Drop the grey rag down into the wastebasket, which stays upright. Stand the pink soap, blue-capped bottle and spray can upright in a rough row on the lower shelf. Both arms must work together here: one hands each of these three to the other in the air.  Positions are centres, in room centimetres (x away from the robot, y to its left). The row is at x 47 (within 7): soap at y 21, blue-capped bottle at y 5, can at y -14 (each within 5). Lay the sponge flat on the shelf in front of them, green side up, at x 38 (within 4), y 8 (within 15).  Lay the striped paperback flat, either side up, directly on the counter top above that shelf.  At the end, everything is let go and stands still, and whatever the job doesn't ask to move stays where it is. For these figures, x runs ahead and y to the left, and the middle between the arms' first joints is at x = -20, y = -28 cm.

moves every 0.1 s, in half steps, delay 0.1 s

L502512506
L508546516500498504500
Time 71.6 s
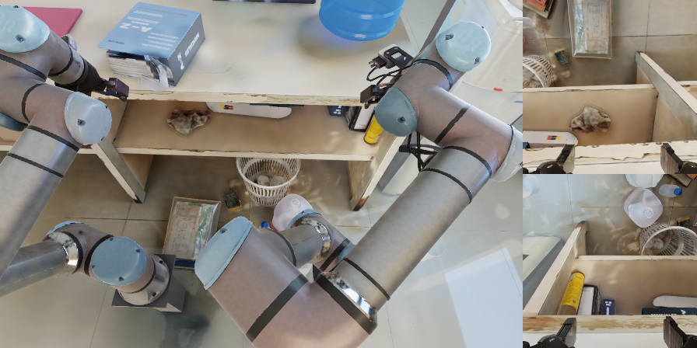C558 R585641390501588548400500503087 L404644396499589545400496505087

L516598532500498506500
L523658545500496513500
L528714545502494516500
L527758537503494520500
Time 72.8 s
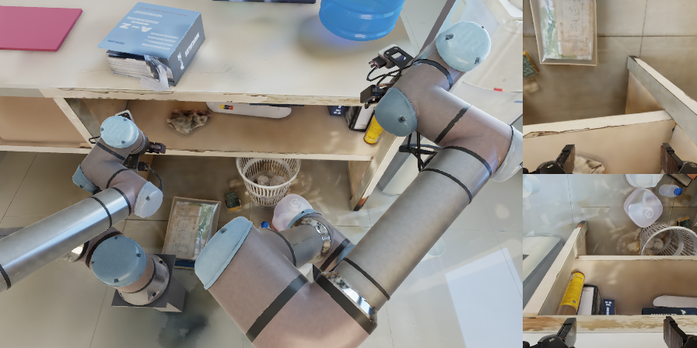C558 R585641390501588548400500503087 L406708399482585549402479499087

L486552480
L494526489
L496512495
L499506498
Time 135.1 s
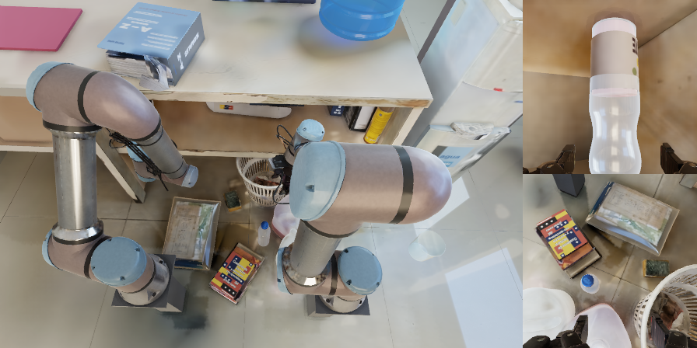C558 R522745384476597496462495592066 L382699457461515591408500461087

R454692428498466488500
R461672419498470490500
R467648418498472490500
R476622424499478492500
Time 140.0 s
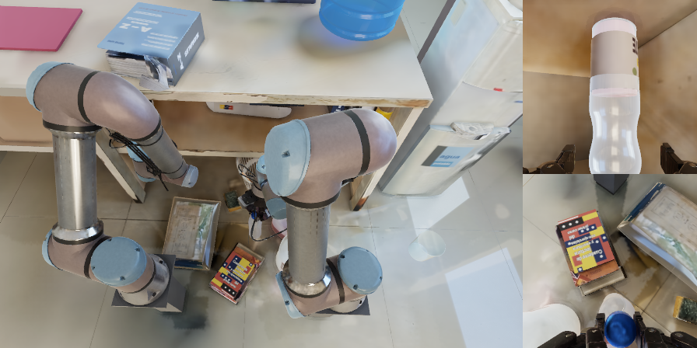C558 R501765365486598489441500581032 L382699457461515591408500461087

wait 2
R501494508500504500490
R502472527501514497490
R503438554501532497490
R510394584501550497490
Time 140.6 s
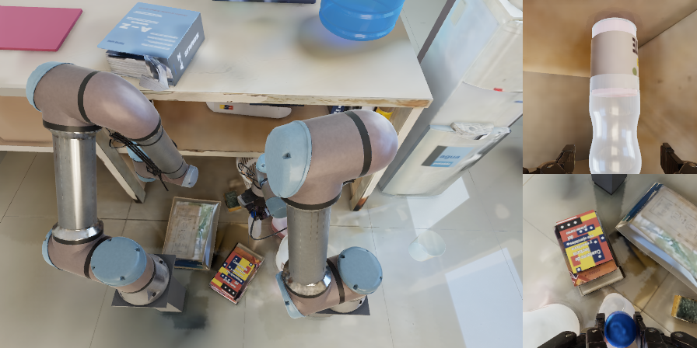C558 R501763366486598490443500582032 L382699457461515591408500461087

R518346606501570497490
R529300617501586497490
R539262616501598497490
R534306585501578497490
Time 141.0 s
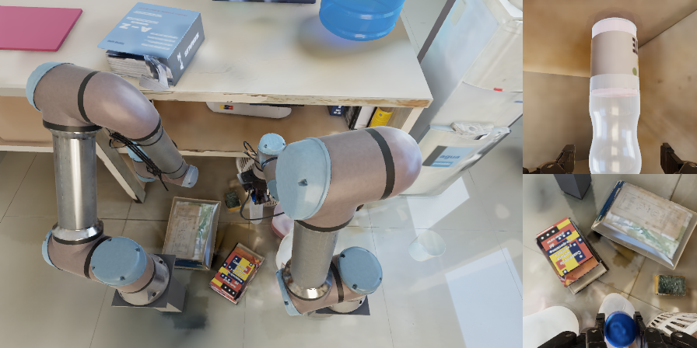C558 R502747378485599494466500594032 L382699457461515591408500461087

R542286567500582500490
R549276546500582500490
R555260528501586502490
R557262509501586502490
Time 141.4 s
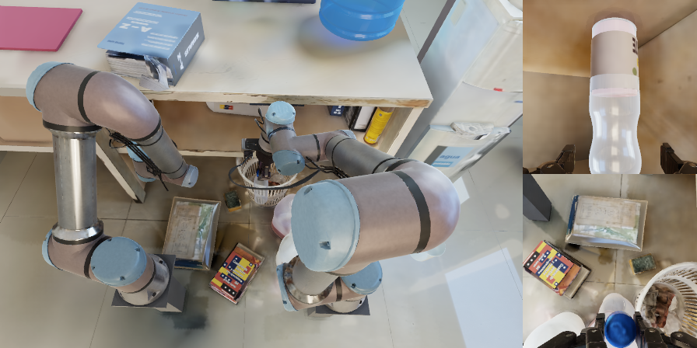C558 R507721387484599500500500600032 L382699457461515591408500461087

R553288493501576502490
R541338485501558502490
R529394485501538502490
R517438489501522502490
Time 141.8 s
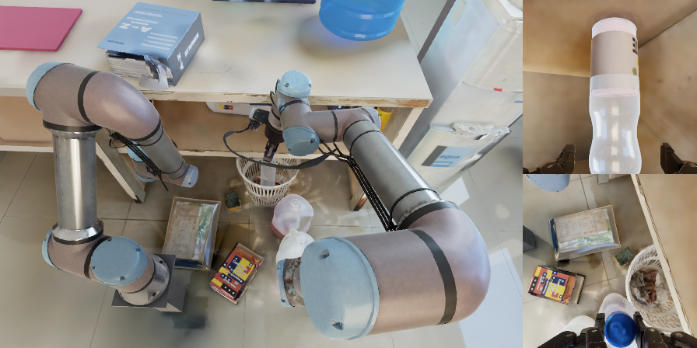C558 R513695388484599505531500595032 L382699457461515591408500461087

R511470494500512500490
R506486498500506500490
R504494500
R503498501
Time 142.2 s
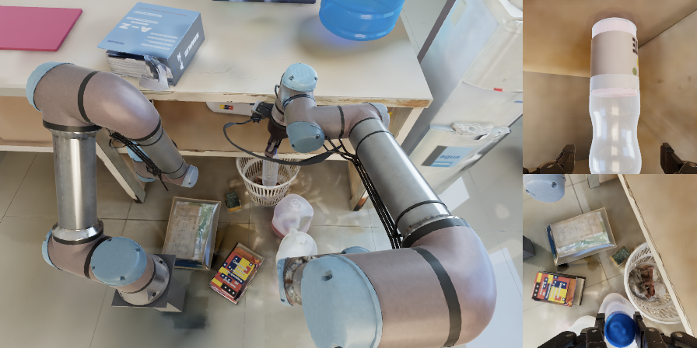C558 R514690387484598507538500593032 L382699457461515591408500461087

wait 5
L527506492499508498500
L592516472497530497500
L672526435496560495500
L736528395495584493500
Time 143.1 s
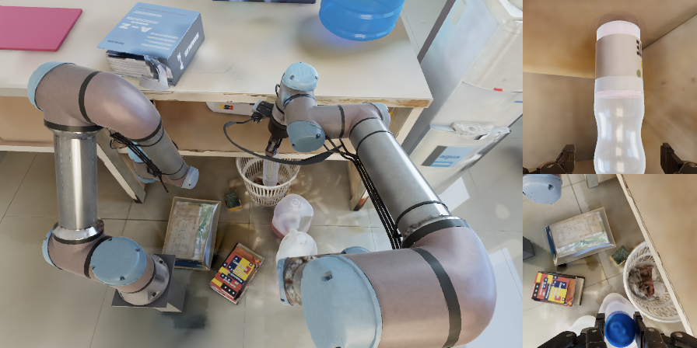C558 R515689387484598507539500592032 L386700456465516592406500465087

L703520405495572493500
L705514385495576493500
L663508394496562495500
L617502420497546497500
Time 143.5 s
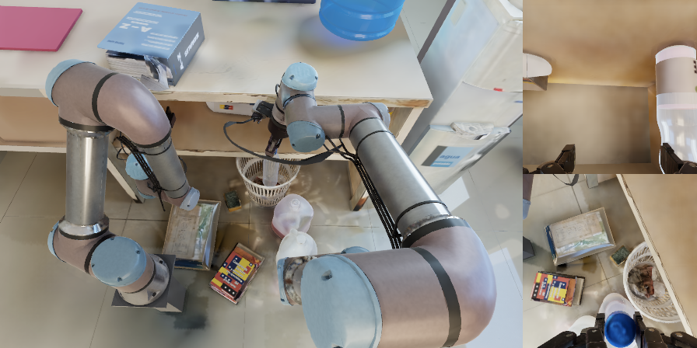C558 R515690387484598507539500592032 L411703444496518598400503495087

L573500445497530499500
L540500470498516501500
L518498485500508500500
L508498493
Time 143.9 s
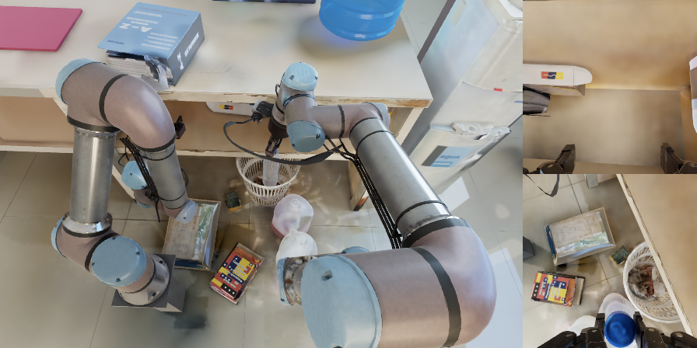C558 R515690387484598507539500592032 L422703437510519598401504510087

L503498497
hold
hold
hold
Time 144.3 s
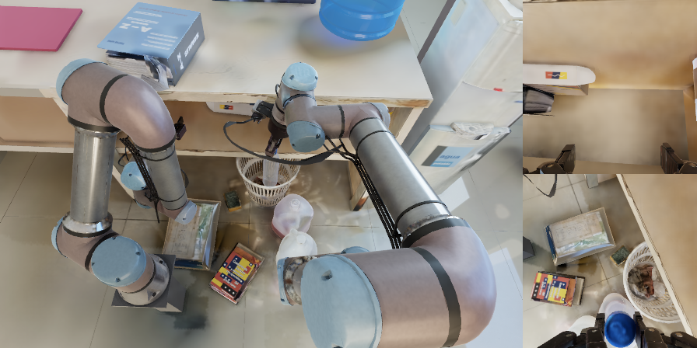C558 R515690387484598507539500592032 L423703436512519597401504512087

L528504496498508501500
L603510483497530503500
L708516452495562504500
L813522402496596506500
L775520408496586506500
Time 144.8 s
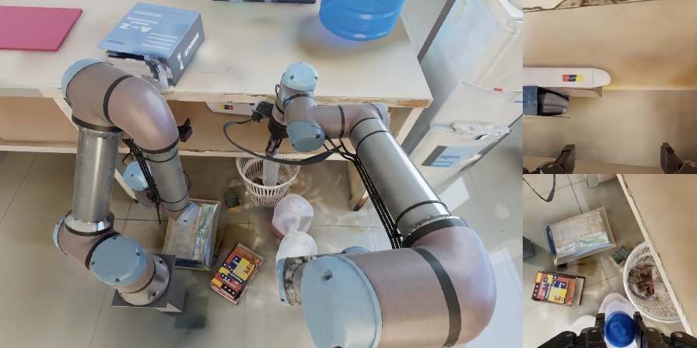C558 R515690387484598507538500592032 L435703434523520595403503523087

L705514421498564505500
L735516376498580505500
L773518317498598505500
L733516336500586504500
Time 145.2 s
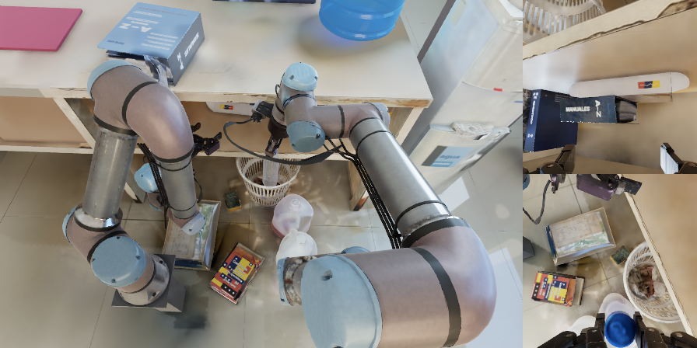C558 R515690387484598507538500592032 L466705422554522582416501555087

L671512370499564503500
L671512340500570504500
L665510319499574503500
L648510325501570502500
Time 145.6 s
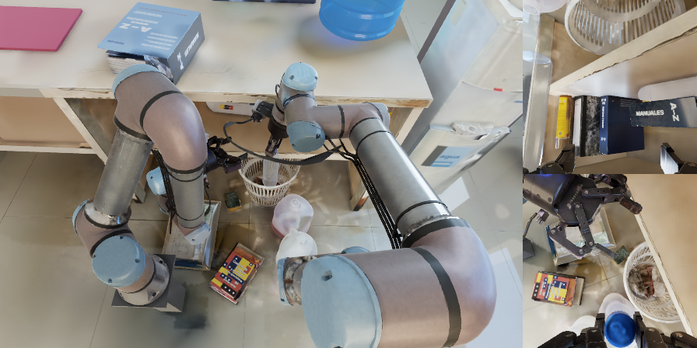C558 R515690387484598507538500592032 L492707403577523559439501579087

L609508363501554502500
L565504412501534502500
L533504451501518502500
L515502477500508500500
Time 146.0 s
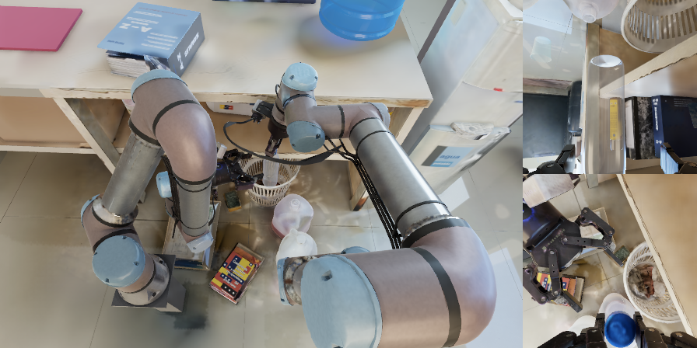C558 R515690387484598507539500592032 L506708386589524539460500591087

L507502489
L503502497
hold
hold
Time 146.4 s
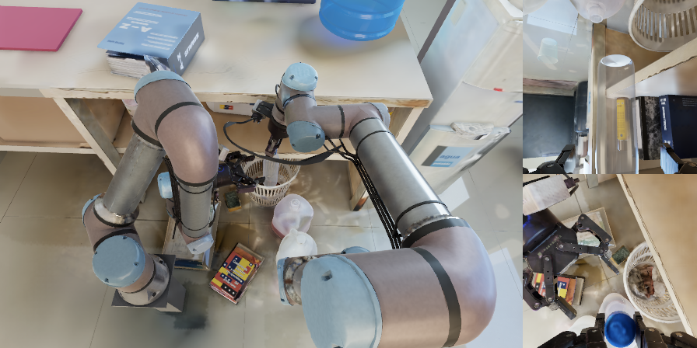C558 R515690387484598507539500592032 L508708384590524537462500592087

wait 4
L524506512
L574520532
L598526540
L589524533
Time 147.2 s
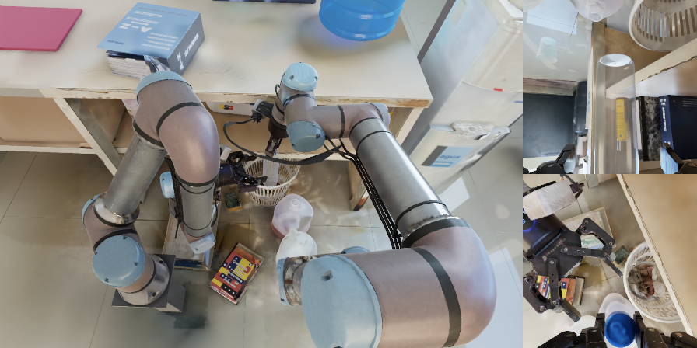C558 R515690387484598507539500592032 L511709385590524537462500592087

L564516523
L537510512
L519506506
L509504501
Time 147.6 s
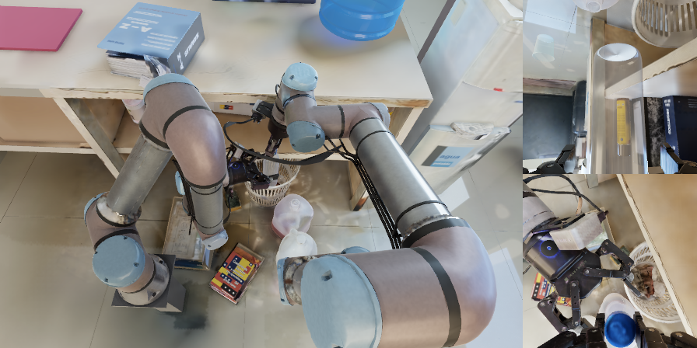C558 R515690387484598507539500592032 L519711389590524537462500592087

L504502500
hold
hold
hold
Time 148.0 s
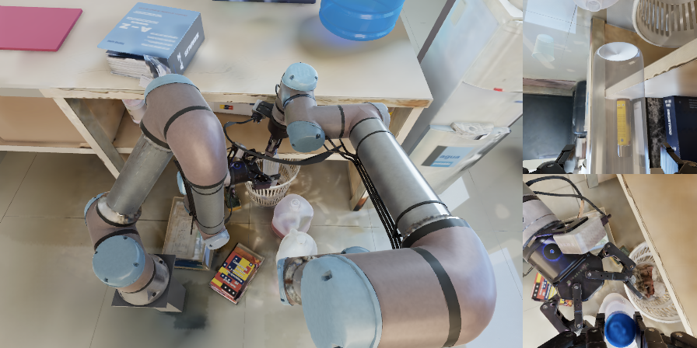C558 R515690387484598507539500592032 L520711389590524537462500592087

L499500498500502500460
L499498498500500500460
L497498499500500500460
hold
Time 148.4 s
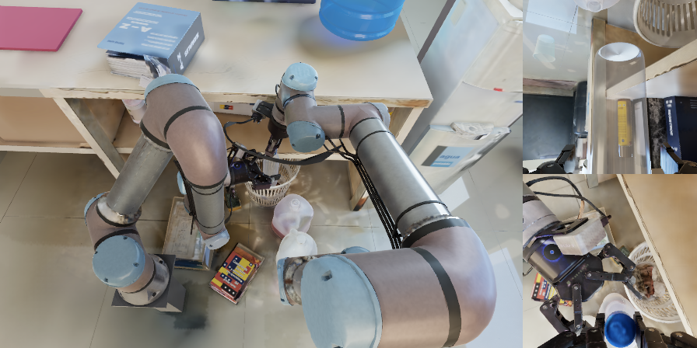C558 R515690387484598507539500592032 L521712389590524537462500593084

L498498501500500500460
L498498501500500500460
L500498500500500500460
L500498500500500500460
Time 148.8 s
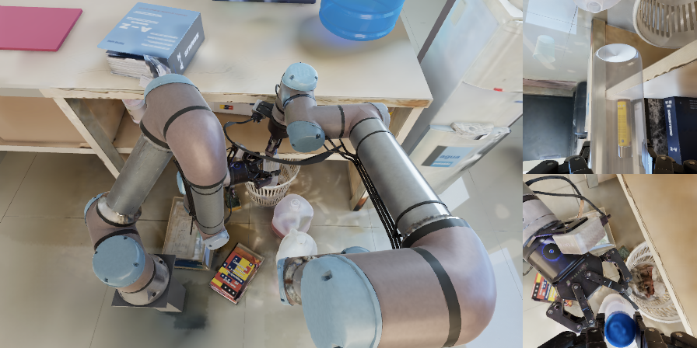C558 R515690387484598507539500592032 L520712389590524537462500593054

L500498500500500500460
R502500499500500500540
R502498499500500500540
R502498499500500500540
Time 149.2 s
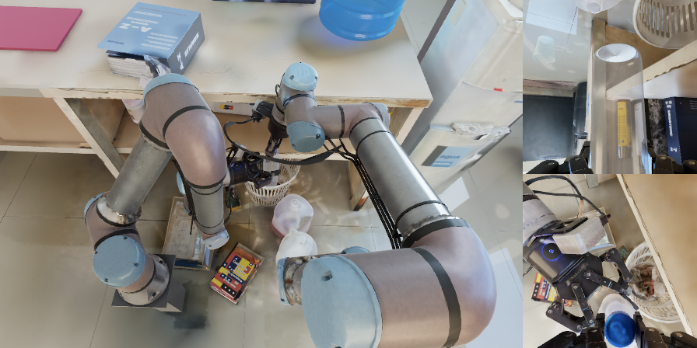C558 R515689387484598507539500592032 L520712389590524537462500593053

R502498499500500500540
R502486499500500500537
R504474499500500500523
R504464499500500500509
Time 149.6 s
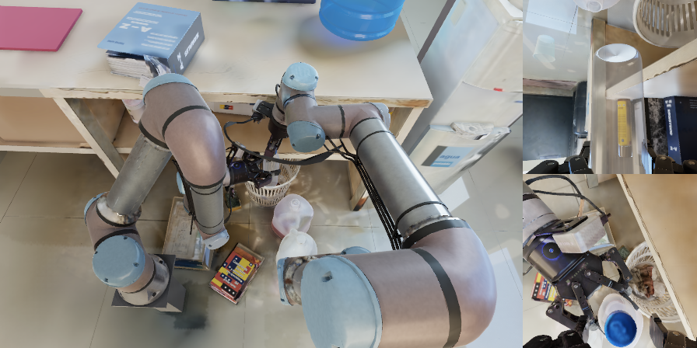C558 R515689387484598507538500592064 L520711389590524537462500593053

R506456498
R504464499
R506462498
R506462498
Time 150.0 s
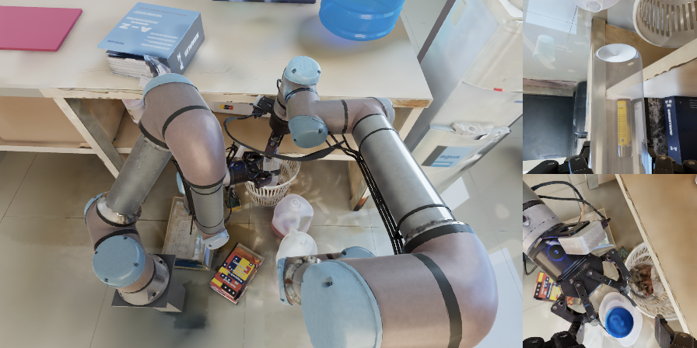C558 R515685387484598507538500592073 L520711389590524537462500593053

R506458498
R506454498
R504462499
R502474499
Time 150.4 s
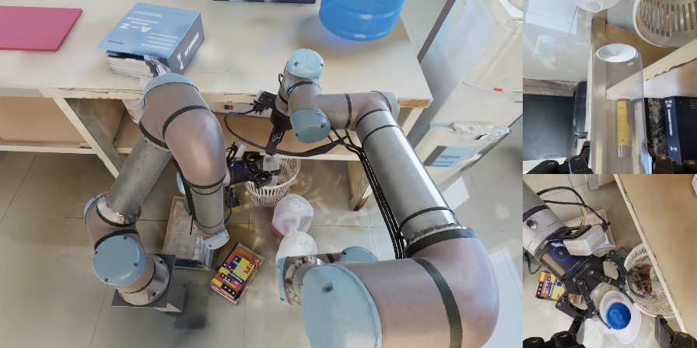C558 R516680386484599507538500592073 L520711389590524537462500593053

R502484499
R500492500
R500496500
hold
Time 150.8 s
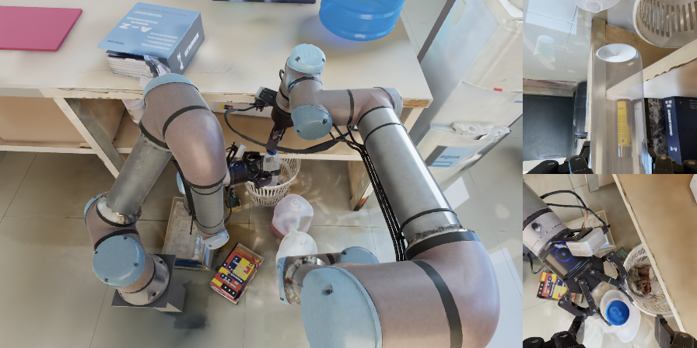C558 R516677386484599507538500592073 L520711389590524537462500593053

hold
L492502520500494500490
L470504573500478500490
L426510651500456500490
L368514735498428501490
L378512706498436501490
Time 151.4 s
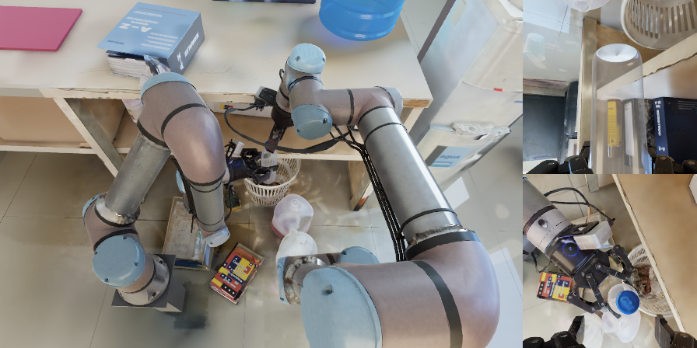C558 R516677386484598507538500592073 L517712397586524544455500589053

L318512756498418501490
L354508691498438501490
L284508733501418502490
L327506676500436500490
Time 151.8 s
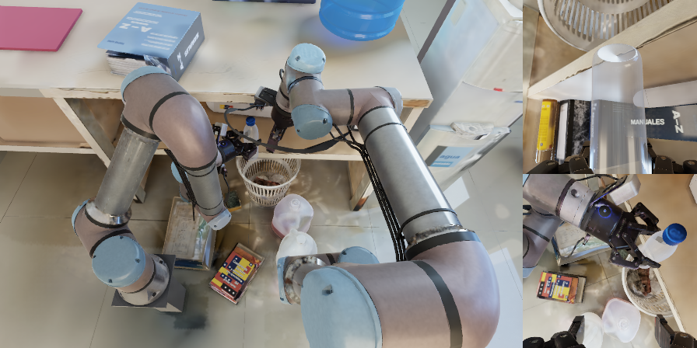C558 R516677386484598507538500592073 L499713425569525568430500571053

L248506710500416500490
L300504656500436500490
L225502678500418500490
L284500630500438500490
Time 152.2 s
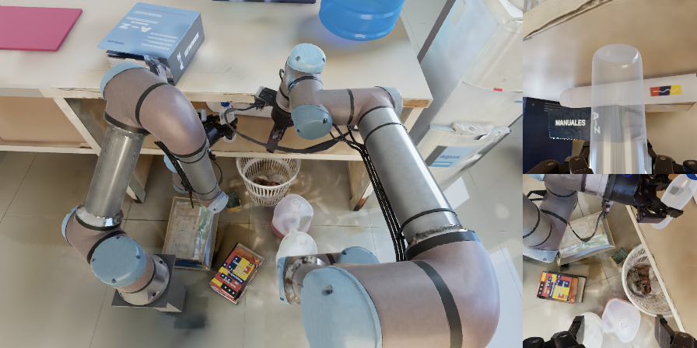C558 R516677386484598507538500592073 L474714448545525585412500547053

L225498637500424500490
L289498598500442500490
L250496596502434499490
L248494579502436499490
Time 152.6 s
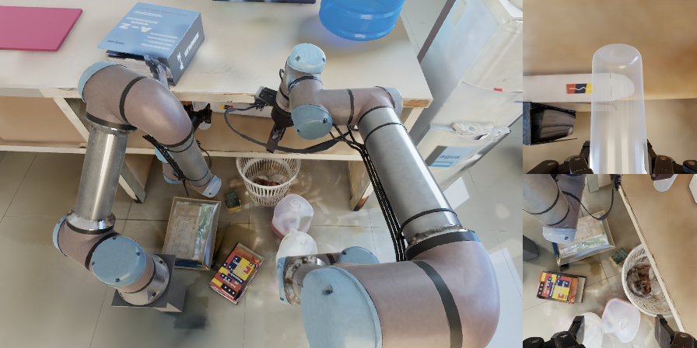C558 R516677386484598507538500592073 L445714464519525595402500520053

L300496558502450499490
L336496542500460500490
L396498524500474500490
L437498513500484500490
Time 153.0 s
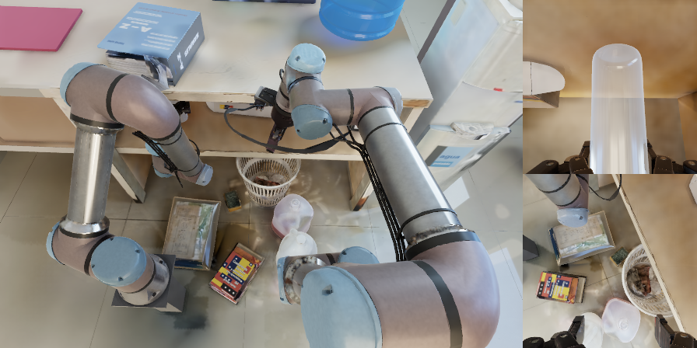C558 R516677386484598507538500592073 L420713472498524597400500498053

L466500506500492500490
L484500504
L492500501
hold
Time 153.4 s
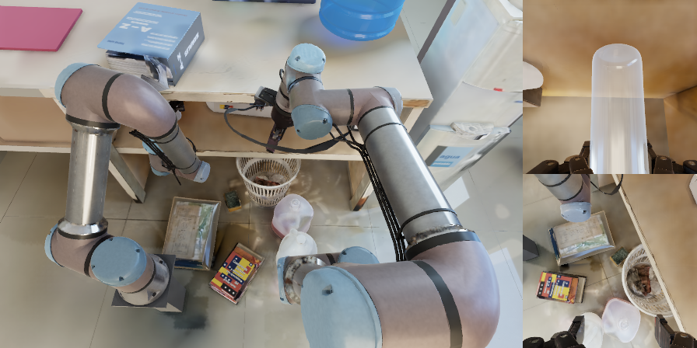C558 R516677386484598507538500592073 L414713473493524597400500493053

hold
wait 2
L503510501
L503530501
L503540501
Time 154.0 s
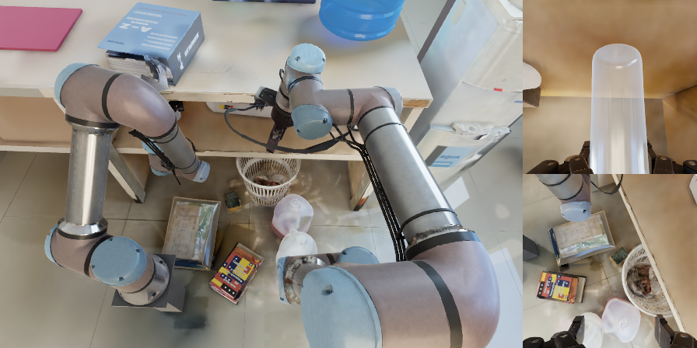C558 R516677386484598507538500592073 L413714473493524597400500493053

L502536499
L502526499
L502514499
L502506499
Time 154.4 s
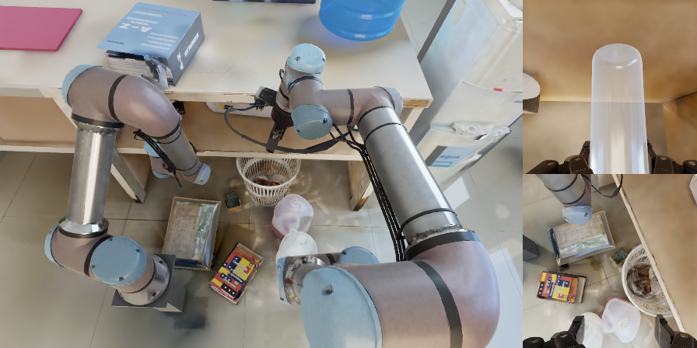C558 R516677386484598507538500592073 L413718473493525597400500493053

hold
hold
hold
L502500499500500500534
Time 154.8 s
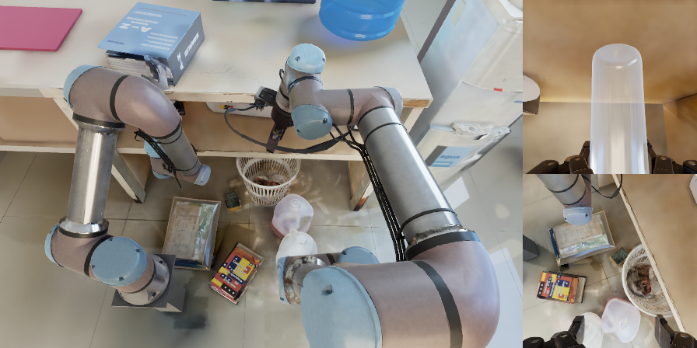C558 R516677386484598507538500592073 L413718473493524597400500493053

L502500499500500500534
L500500500500500500534
L500500500500500500534
L499500498500500500534
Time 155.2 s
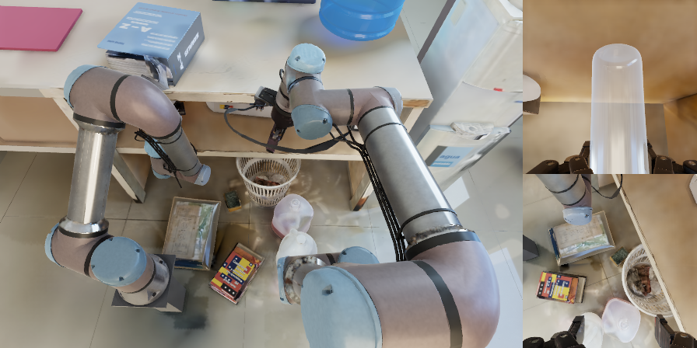C558 R516677386484598507538500592073 L414718473493524597400500493060

L500500500500500500520
L500500500500500500507
hold
hold
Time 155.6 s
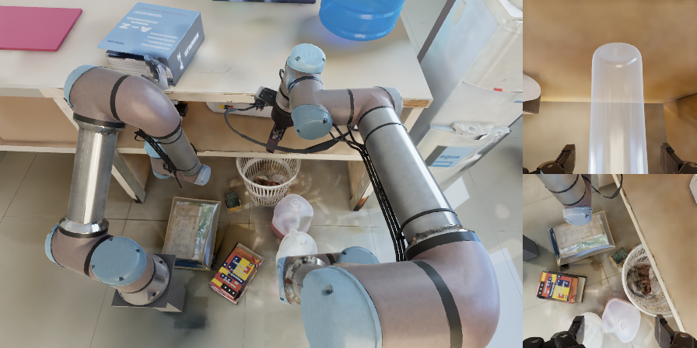C558 R516677386484598507538500592073 L414718473493524597400500493087

hold
L502488478
L509462426
L511436374
L508428362
L505440389
L502460425
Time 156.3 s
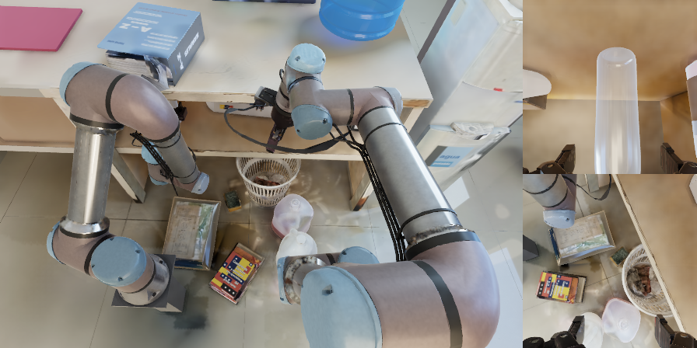C558 R516677386484598507538500592073 L415713462493525597400500493087

L500476460
L499486479
L501492491
L500494496
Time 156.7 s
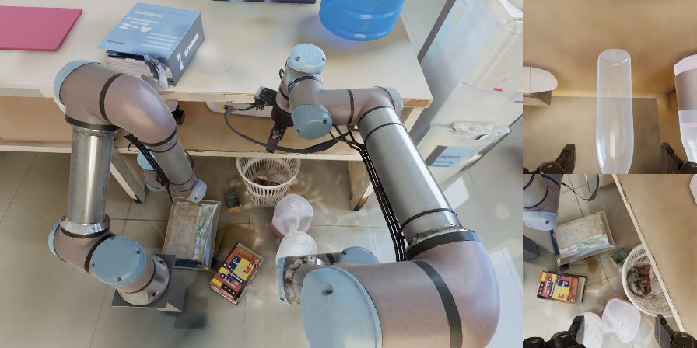C558 R516677386484598507538500592073 L415710455493525597400500493087

hold
hold
hold
hold
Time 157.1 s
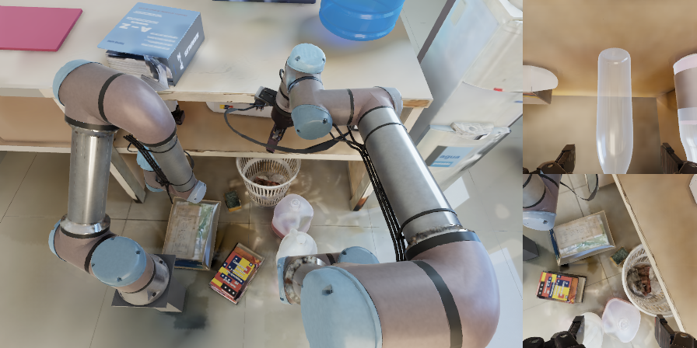C558 R516677386484598507538500592073 L415709454493524597400500493087

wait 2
R505508502499498498500
R517532511502494489500
R537566520504486477500
R562606530508476463500
R586640536510466447500
R608664537510458434500
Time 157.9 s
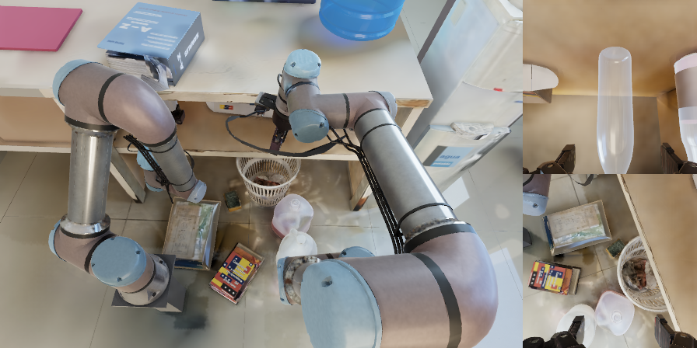C558 R520684388492599508534495594073 L415709455493524597400501493087

R625676530510454424500
R635674518509450416500
R640660503508448412500
R641638488505450411500
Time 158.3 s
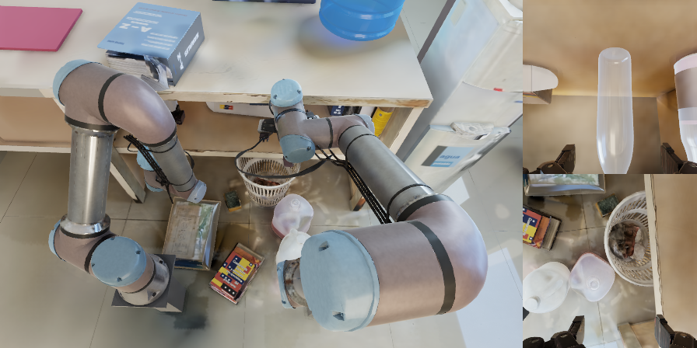C558 R535705393520597513513484598073 L415709455493524597400500493087

R635610473503452411500
R625580462501458416500
R609554455499464423500
R588532454498470437500
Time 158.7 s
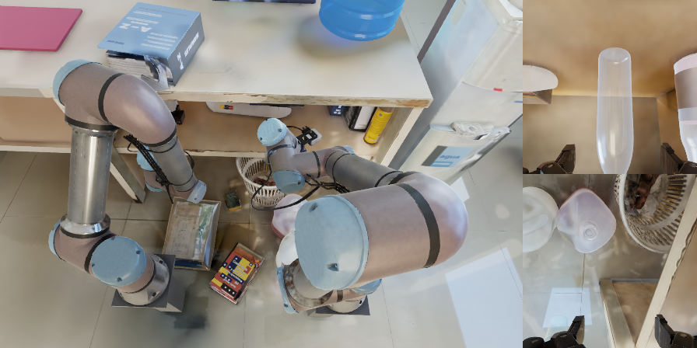C558 R551720391550584522486483598073 L415709455493524597400500493087

R563516464498478454500
R540508475500486470500
R522502485500492483500
R512502491501496491500
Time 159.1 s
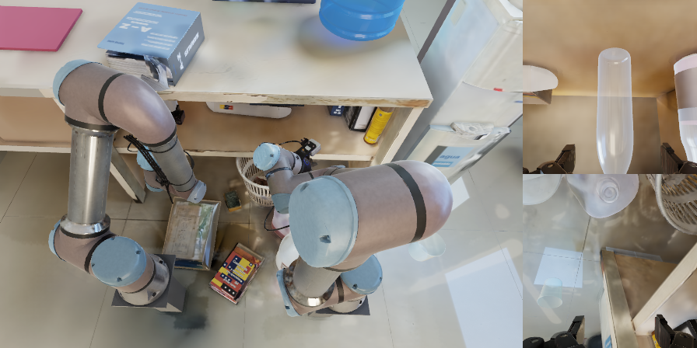C558 R560723386564571527473488596073 L415709455493524597400500493087

R505500496
hold
hold
hold
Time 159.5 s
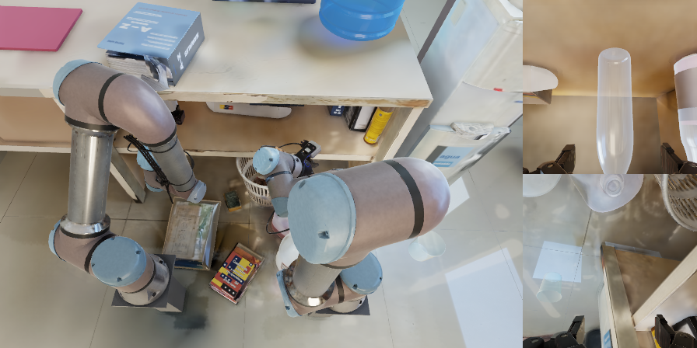C558 R561723385566570528472488595073 L415709455493524597400500493087

R500500504
R503496520500498500500
R508490544501494497500
R515482574505490496500
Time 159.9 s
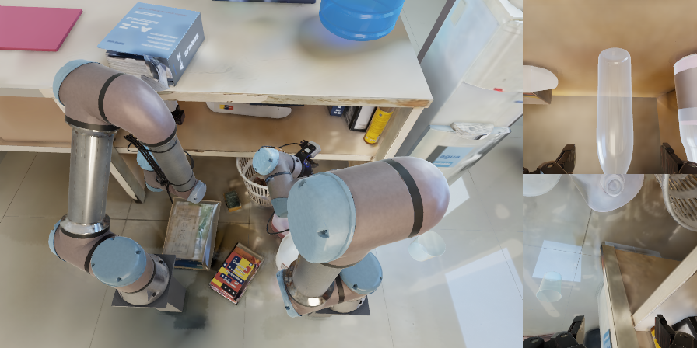C558 R561723386566569529471488595073 L415709455493524597400500493087

R525472602508488493500
R537464627511484489500
R553456647513482484500
R568450660514480480500
